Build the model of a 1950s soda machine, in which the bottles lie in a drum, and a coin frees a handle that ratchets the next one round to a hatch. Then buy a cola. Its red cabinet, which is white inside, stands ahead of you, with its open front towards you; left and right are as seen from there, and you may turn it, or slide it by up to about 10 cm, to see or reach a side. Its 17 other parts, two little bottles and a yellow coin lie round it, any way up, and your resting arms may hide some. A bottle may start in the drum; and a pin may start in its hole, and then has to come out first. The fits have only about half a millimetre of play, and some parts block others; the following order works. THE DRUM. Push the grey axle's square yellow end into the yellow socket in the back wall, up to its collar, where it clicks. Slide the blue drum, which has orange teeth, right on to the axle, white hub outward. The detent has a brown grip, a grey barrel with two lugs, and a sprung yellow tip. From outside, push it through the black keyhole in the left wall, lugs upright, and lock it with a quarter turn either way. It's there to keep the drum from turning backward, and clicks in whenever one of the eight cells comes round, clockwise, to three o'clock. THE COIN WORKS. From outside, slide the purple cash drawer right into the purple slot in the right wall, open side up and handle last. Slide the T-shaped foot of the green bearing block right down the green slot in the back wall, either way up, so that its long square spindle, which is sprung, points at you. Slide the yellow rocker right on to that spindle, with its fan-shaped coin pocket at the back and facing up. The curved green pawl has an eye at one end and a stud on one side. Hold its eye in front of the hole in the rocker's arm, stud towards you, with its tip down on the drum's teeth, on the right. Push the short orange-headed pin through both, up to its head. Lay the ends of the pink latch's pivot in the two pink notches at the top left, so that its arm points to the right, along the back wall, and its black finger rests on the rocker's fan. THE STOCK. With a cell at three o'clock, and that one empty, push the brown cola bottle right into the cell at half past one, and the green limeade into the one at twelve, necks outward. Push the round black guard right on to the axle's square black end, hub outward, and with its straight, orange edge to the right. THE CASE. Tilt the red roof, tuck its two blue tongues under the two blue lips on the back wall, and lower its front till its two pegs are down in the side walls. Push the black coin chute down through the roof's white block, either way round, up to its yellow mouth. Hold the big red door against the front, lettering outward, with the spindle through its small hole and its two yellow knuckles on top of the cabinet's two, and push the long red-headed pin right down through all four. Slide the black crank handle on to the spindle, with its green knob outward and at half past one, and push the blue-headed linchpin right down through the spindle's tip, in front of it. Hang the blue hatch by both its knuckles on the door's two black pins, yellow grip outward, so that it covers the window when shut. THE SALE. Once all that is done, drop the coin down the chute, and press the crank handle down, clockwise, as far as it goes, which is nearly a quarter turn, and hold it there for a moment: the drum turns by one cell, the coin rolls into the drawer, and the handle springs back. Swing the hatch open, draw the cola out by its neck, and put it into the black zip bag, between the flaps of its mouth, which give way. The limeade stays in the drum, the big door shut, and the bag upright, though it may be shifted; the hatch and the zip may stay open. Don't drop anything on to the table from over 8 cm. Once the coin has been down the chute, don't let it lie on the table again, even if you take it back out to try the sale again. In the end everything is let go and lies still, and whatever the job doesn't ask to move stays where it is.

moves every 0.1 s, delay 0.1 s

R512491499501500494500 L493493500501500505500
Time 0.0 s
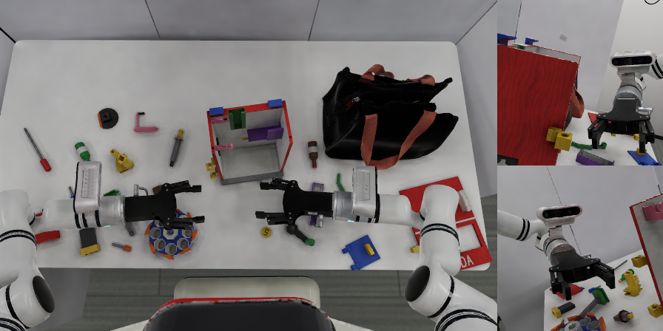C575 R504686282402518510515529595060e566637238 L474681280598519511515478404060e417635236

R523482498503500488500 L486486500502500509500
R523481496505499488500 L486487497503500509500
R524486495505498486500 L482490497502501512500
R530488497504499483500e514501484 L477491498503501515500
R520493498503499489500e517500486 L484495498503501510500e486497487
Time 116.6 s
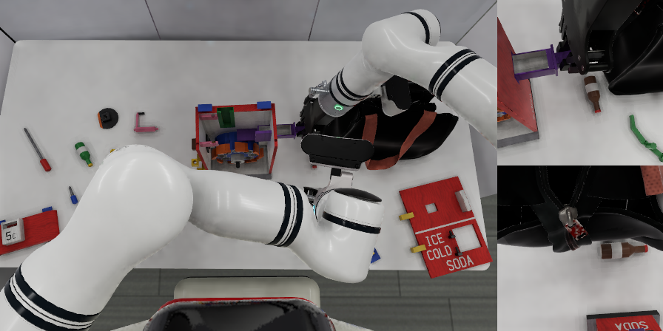C575 R525681318475597500504501400014e572583276 L535673283513595528598492481015e476573266

R494501500
R494501500
R495501500
R494501500
R494501500
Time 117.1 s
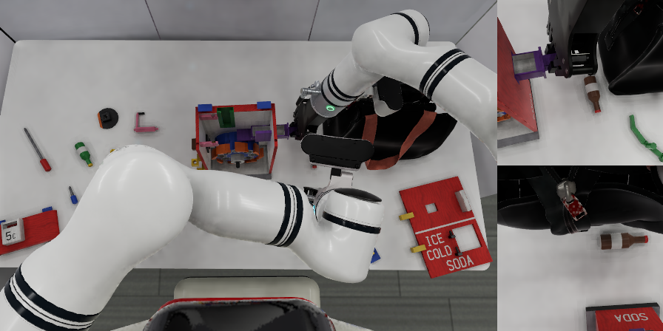C575 R522681318474597500504501400014e570583276 L535673283513595528598492481015e476573266

R494501500
R495501500
R495501500
R494501500
R494501500
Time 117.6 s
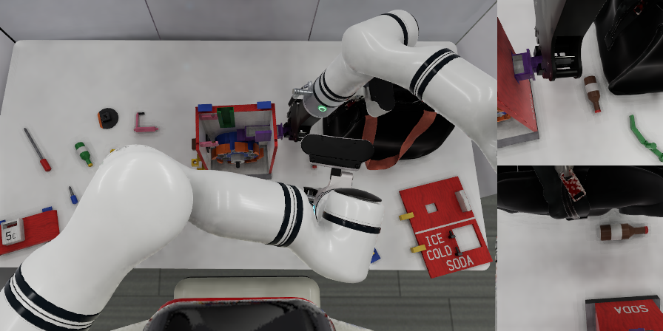C575 R519681318474597500504501400014e568583277 L535673283513595528598492481015e476573266

R495501500
R495501500
R495501500
R496501500
R497501500
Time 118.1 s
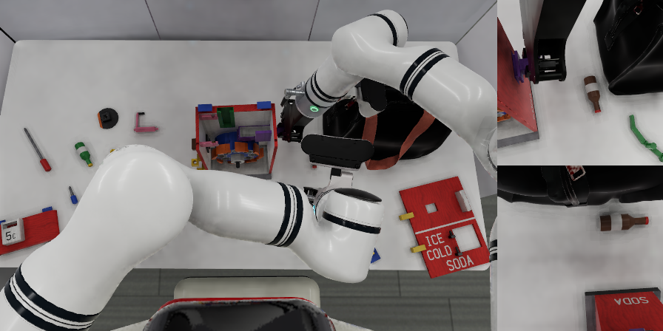C575 R516681318474597500504501400014e566583277 L535673283513595528598492481015e476573266

R498501500
R499501500
hold
hold
hold
R500500500
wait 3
R500500500500500500514
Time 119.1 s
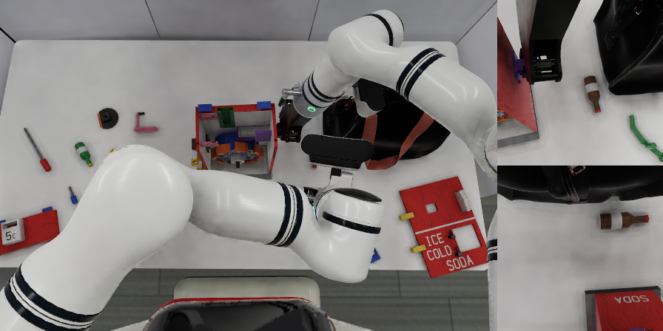C575 R515681318475597500504501400014e565583278 L535673283513595528598492481015e476573266

R500500500500500500514
R500500500500500500510
hold
hold
hold
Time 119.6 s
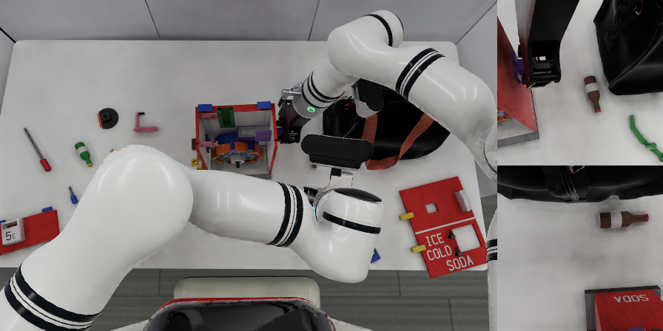C575 R515681317475597500504501400027e565583278 L535673283513595528598492481015e475573267

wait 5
R502495500 L485500497494497501500
R503489500 L470500494488494502500
R503490500 L472500497490493502500
R503490499 L473500496490493502500
R504489498 L468501491488494502500
R504490499 L471501495490494502500
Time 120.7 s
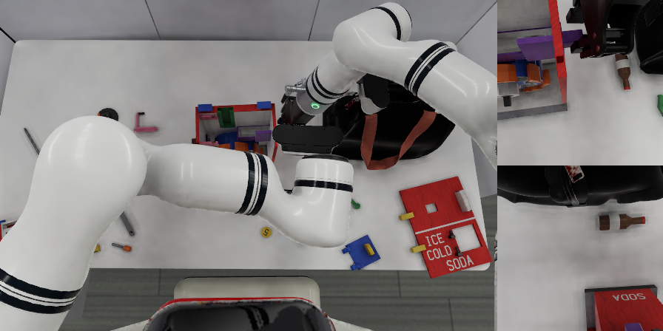C575 R516677317475597500504501400027e567581277 L522673280508599513599493491015e466573272

R509490493499497499500 L472501496491494502504
R515489487499495498500 L469502493490493502500
R518487485499495497500 L463502493490492503500
R513492492499498498500 L463503493491492503500
R506498498 L463505494492492503500e470511507
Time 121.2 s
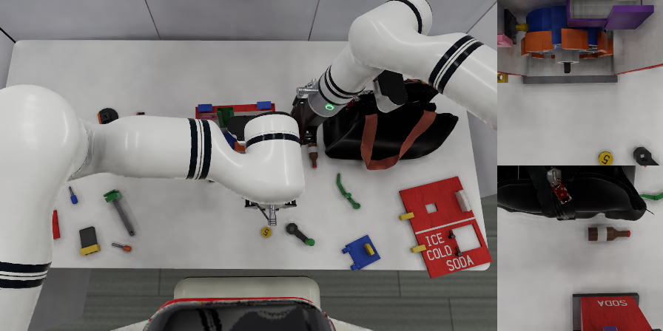C575 R521672313477597498510500400027e572576276 L506674277503600497600497503019e454574277

L462506494493493504500e470512505
L478503497497496502500
L478504498499495502505
L471506496498494502500
L462509497498493503500
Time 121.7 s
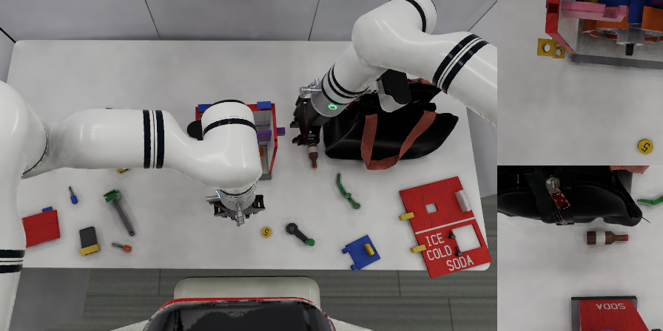C575 R522671313478597498510500400027e572576276 L492676273499599488599502514022e442577278

L478506500499496502500
L478507499501496502500
L472509496502495502500
L463511495502494503500
L477507500502496501500
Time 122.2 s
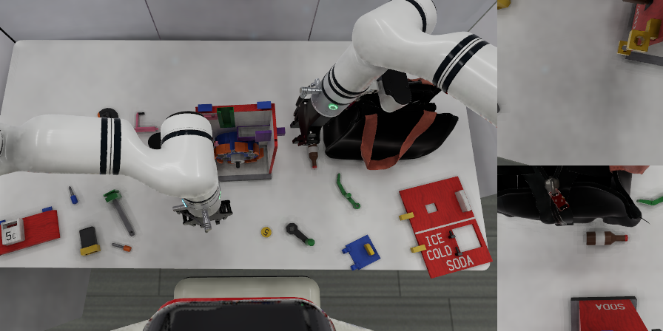C575 R522671313478597498510500400027e572576276 L477680271496599488597507523023e432577278

L477508499503496501500e479508496
L472511498505494501500e474511495
L464514495505494502500
L476510498504496502500
L477510498505496501500
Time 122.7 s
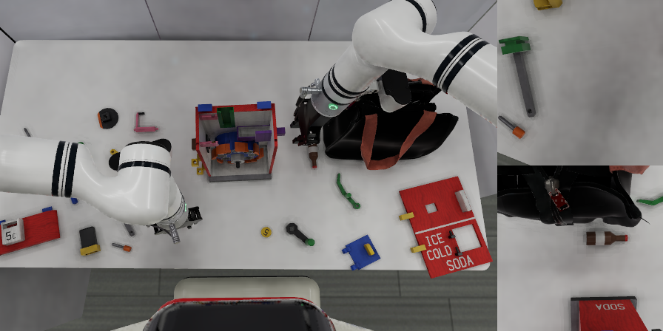C575 R522671313478597498510500400027e572576276 L464685269495600493594507532023e421580276

L473512498507495500500e472517489
L470513496506495501500e470521486
L474512497506495501500
L477511497506496501500
L479510498506496501500e477520484
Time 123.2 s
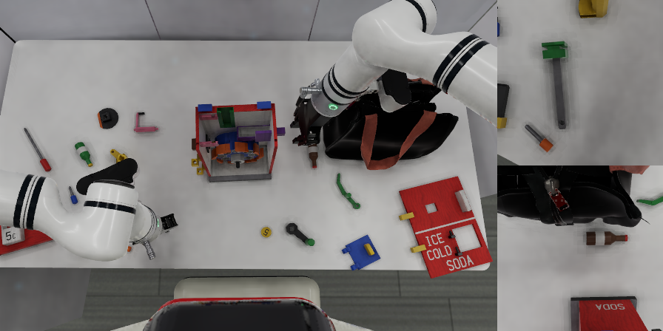C575 R522671313478597498510500400027e572576276 L451691267493600503591505542023e409586271

L484508499505497500500e478522482
L487507497503497500500
L490505498503498500500
L491504500503499500500
L493504499502499500500e488514486
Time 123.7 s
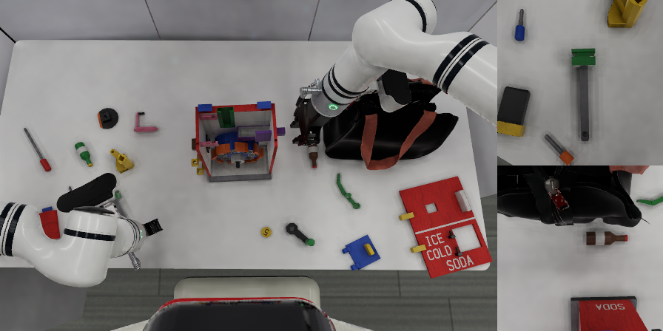C575 R522671313478597498510500400027e572576276 L443694266492599510589503546023e401593265

L494503500502499500500e488516485
L495504498502498499500
L495503499
L495503500502499500500
L496502501e495509491
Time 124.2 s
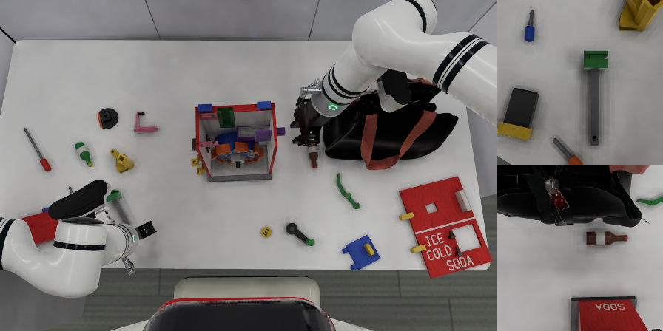C575 R522671313478597498510500400027e572576276 L440696265492599512588501548023e397597260

Le497508493
hold
hold
hold
hold
hold
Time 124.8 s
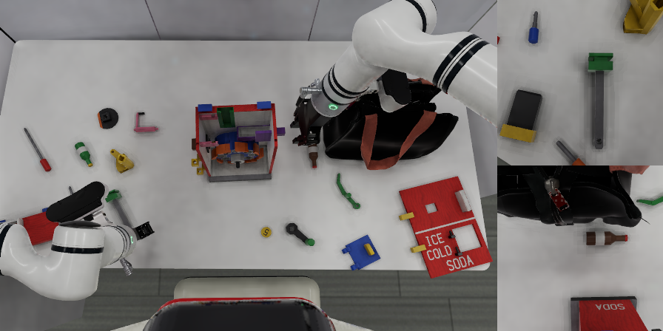C575 R522671313478597498510500400027e572576276 L439696265492599513587501548023e395599257

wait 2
L491507509
L482515518
L476516519
L477517517e488502485
L477518517e490506485
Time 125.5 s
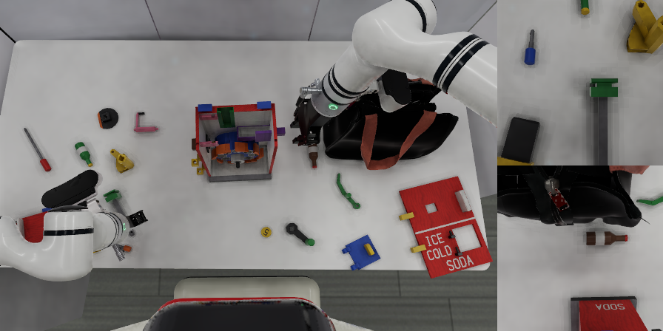C575 R522671313478597498510500400027e572576276 L434701273492599515588500547023e392597255

L481516513
L485514510
L488512510
L489509507
L493509504
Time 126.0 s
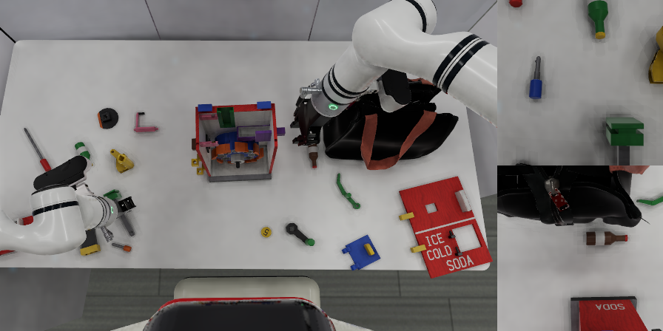C575 R522671313478597498510500400027e572576276 L425708280492599515588500548023e390599251

L494509503
L495509501e499507494
L496507500e499507494
L498504499
L500504500
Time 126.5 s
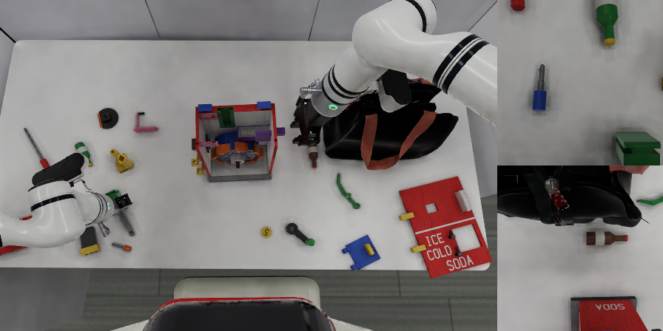C575 R522671313478597498510500400027e572576276 L422712282491599514588501548023e390601250

L501506500
L500507500
L499507499
L499505499
L500503499500500500476
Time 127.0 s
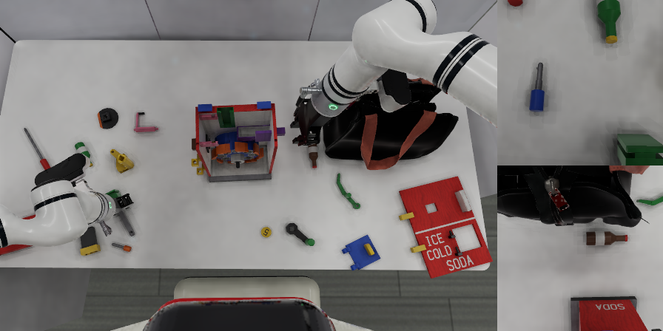C575 R522671313478597498510500400027e572576276 L422714283492599514588500548023e391603249

L500501500500500500476
L499501500500500500488
L499501500500500500491
L499501499500500500491
L499501499500500500491
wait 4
R495486495502496504500 L499496500
R491472490504493508500 L500491500
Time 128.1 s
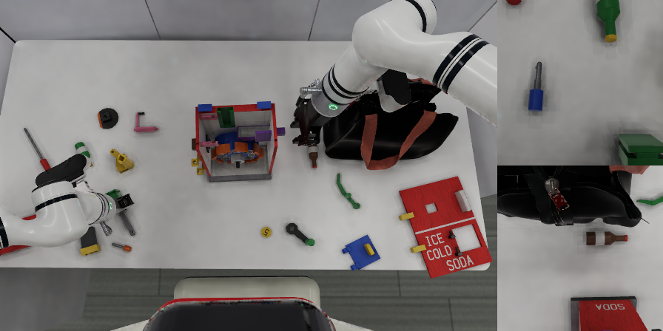C575 R522671312477597497511500401027e573575275 L423714283492599514588500548010e391603249

R492472493505494508500 L499491500
R493471493506494509500 L503482502
R489466489507492511500 L507472503499501500491
R488463488508491512500 L513461508499503500491
R489466488508491512500 L515456509499503500491e501479511
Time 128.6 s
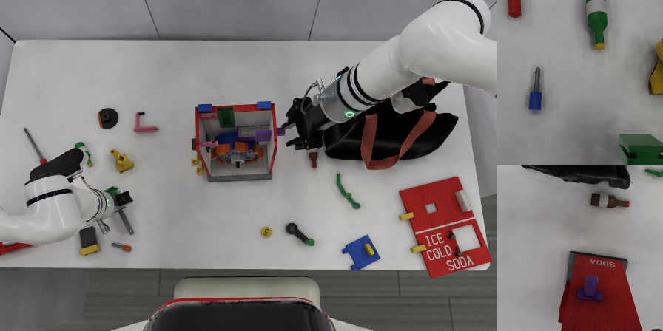C575 R517657307463593501522510403027e584569270 L424707283492599514588500547010e390599251

R491473489507493511500e524502483 L516458509499503500491e502483509
R492479490507494509500e521505484 L513464506499503500491
R494485492506495507500 L511471505
R493487492506495507500 L512471506499502500491
R492488492506495507500 L514468506498503500491
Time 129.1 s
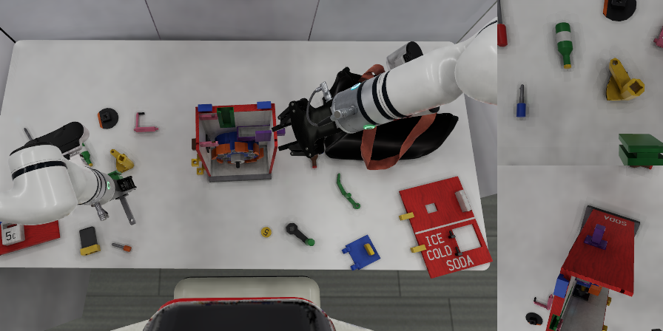C575 R511644301445583507533529410027e596569261 L432687287493599512591501542010e391589256

R492489491506495507500 L516466508499503500491
R495493495504497505500 L510479505
R495496494505497505500 L510479504499502500491
R492495492507496507500 L513473504498503500491
R491495491507496508500 L517469509500503499491e510490510
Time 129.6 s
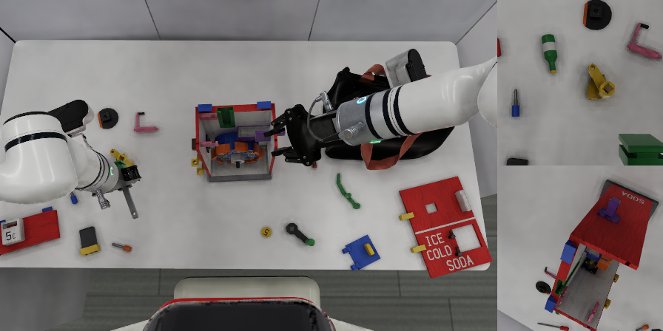C575 R508640297436576510536541416027e601571256 L438674289494599510593502538010e395581262

R492498492507496507500 L517470507499503500491e512492510
R492500491507495507500 L518471506498503500491
R491501490507495508500 L521471507498504499491
R491503490507496508500 L522472508498504499491
R491504490507497507500 L524472508498504499491
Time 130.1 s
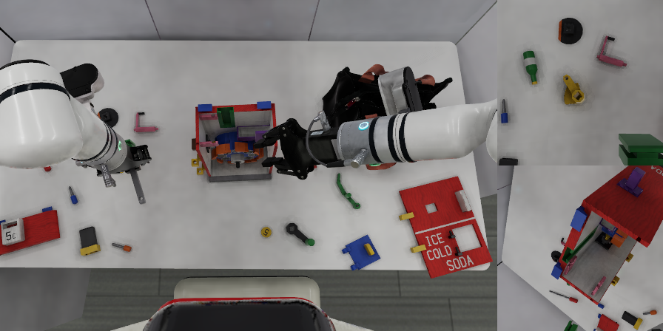C575 R504639293426565513537557426027e607578250 L447659294495599509595502532010e402575267

R491505490507497507500 L526472509498505499491
R494502494504498505500e503520491 L517482505499503500491
R494504494504498505500e503523490 L520487506499504500491
R491505493507497506500 L526486508498505499491
R490508489507497507500 L533483511498506498491
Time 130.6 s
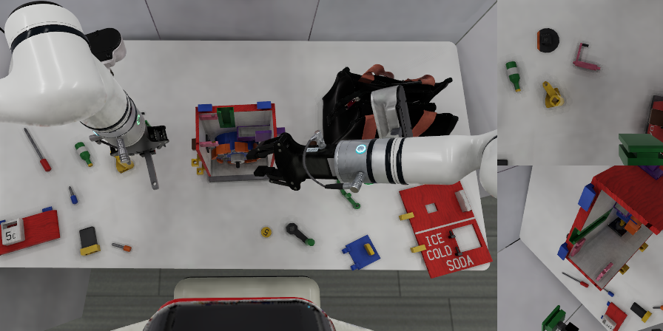C575 R500641289419556516535568436027e609588244 L457648299496600507597503526010e412571272

R493504493504498505500 L522489506498504499491
R495504495503499505500 L524497506498505499491
R494504495505498505500 L529502509497506500491
R494507494504499505500 L536504512498507499491
R496504497503500503500 L522502508499504500491
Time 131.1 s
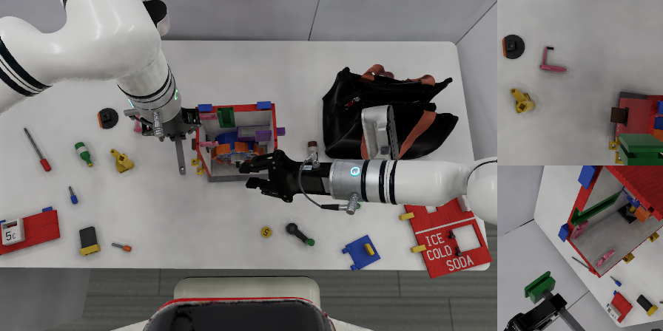C575 R497644286414548516532576443027e610598238 L469645303498600504598501518010e424570276

L519506507499503500491
L520510509499504500491
R499498500 L521511507499504499491
L517509506499503499491
L514508506499503500491
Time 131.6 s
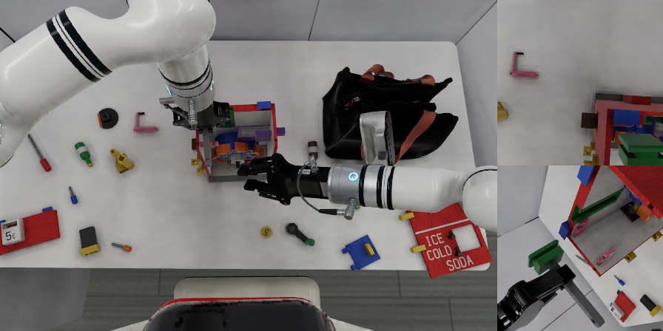C575 R497645285413546517530578445027e609601236 L480649308499600501600500510010e437572278

L512507505
L509505503
L507504503500501500491
L506503503
L505503503500501500491
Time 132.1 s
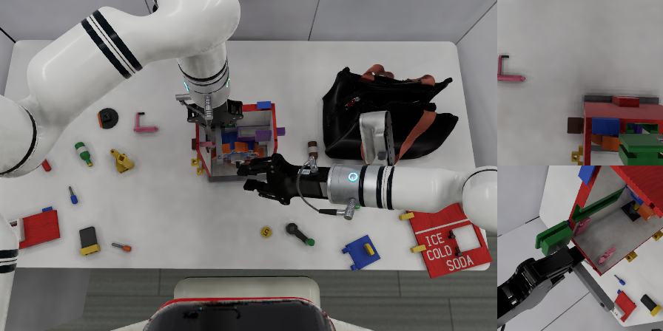C575 R496645285413545518530578445027e609601236 L485652310500600500600500507010e443574278

L505503503
L505503503500501500491
L505503503
L504502502
L502501501
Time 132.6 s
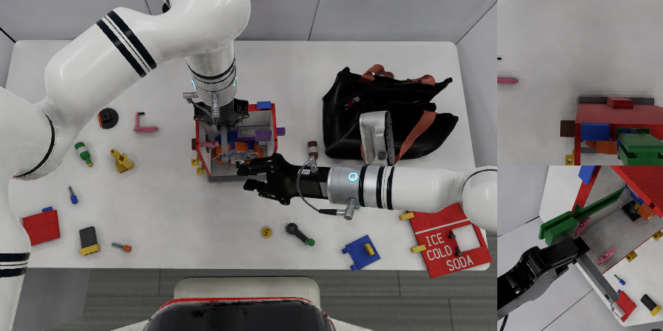C575 R496645285413545518530578445027e609601236 L487654311500600499600500505010e447575278

hold
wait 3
L500502501
L500504501
L500505500
L499506499
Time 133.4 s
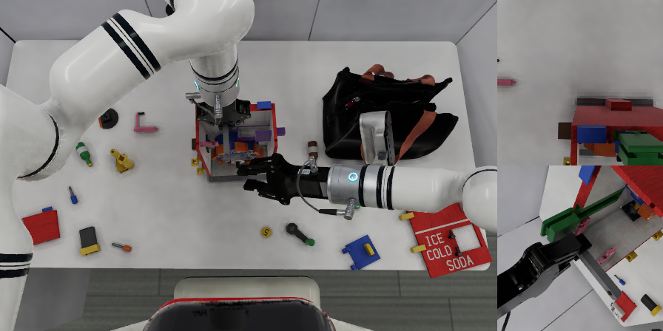C575 R496645285413545518530578445027e609601236 L488655311500600500600500505010e447575278

L499505500
L499504500
L500504500
L499504500
L499505499
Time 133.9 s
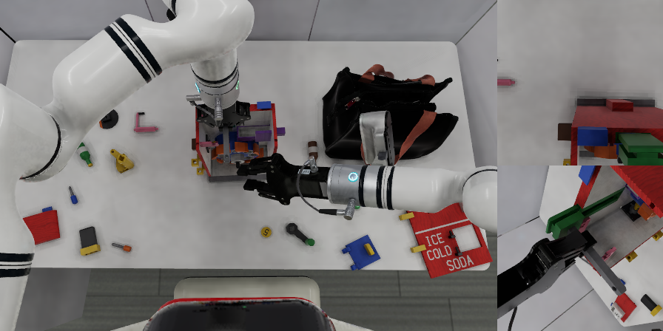C575 R496645285413545518530578445027e609601236 L488657311500600500600500505010e447576278

L499507500
L500507500
L500505500
L500505500
L500506500
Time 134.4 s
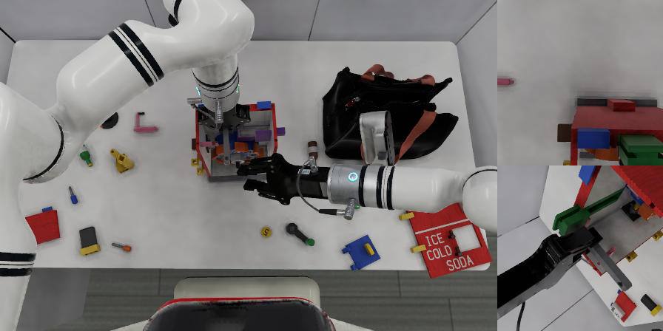C575 R496645285413545518530578445027e609601236 L488659311500600500600500505010e447577278

L500507500
L500505500
L500505500
L500506500
L500507500
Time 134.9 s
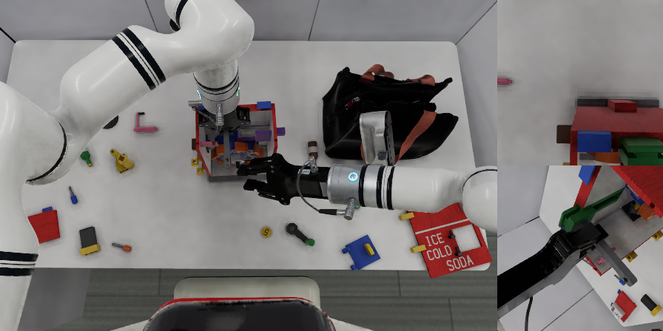C575 R496645285413545518530578445027e609601236 L488662311500600500600500505010e447579278

L500505500
L500505500
L500506500
L500507500
L500505500
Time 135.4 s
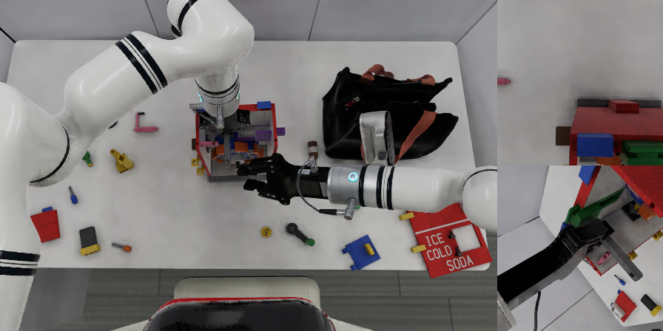C575 R496645285413545518530578445027e609601236 L488664311500600500600500505010e447580278

L500505500
L500506500
L500508500
L500506500
L500505500
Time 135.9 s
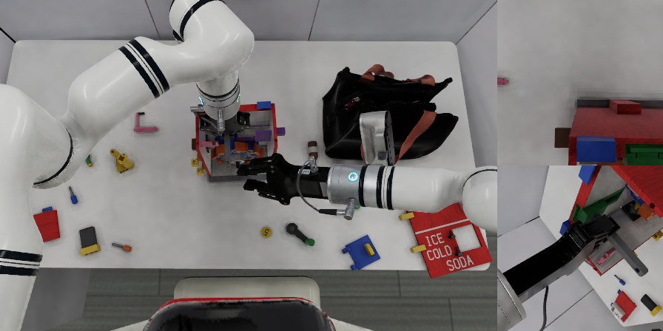C575 R496645285413545518530578445027e609601236 L488667311500600500600500505010e447582278

L500506500
L500507500
L500505500
L500505500
L500506500
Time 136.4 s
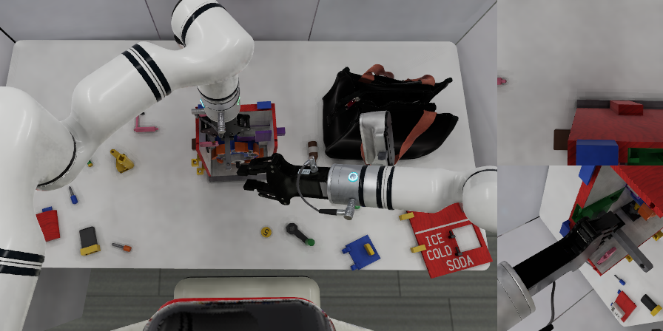C575 R496645285413545518530578445027e609601236 L488669311500600500600500505010e447583278

L500507500
L500505500
L500505500
L500506500
L500507500
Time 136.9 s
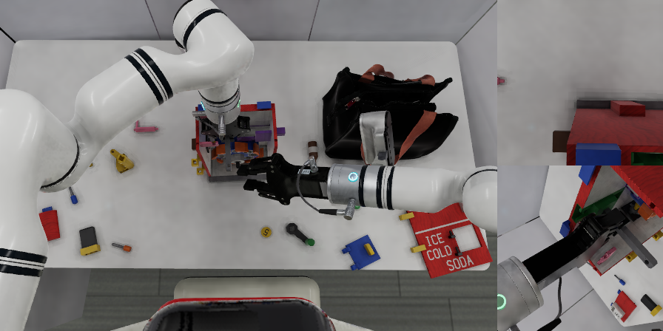C575 R496645285413545518530578445027e609601236 L488672311500600500600500505010e448584278

L500506500
L500506500
L500506500
L500507500
L500505500
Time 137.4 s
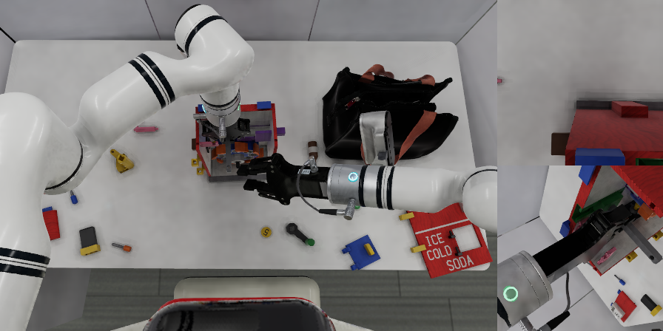C575 R496645285413545518530578445027e609601236 L488674311500600500600500505010e448586277

L500504500
L500504500
L500504500
L500504500
L500503500
